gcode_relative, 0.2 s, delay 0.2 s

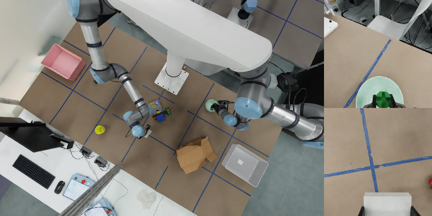R 574 58 116, 2 10 -100, -99 17 0, 78. L 51 484 126, -43 -25 -87, -50 87 0, 26. Camera 445 151 1362, -10 -6 -99, -50 87 0

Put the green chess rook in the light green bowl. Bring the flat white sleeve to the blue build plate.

T1 G91 G1 X0.0 Y0.0 Z0.0 A0.0 B0.0 C0.0 S66.3
T2 G91 G1 X0.0 Y0.0 Z0.0 A0.0 B0.0 C0.0 S12.2
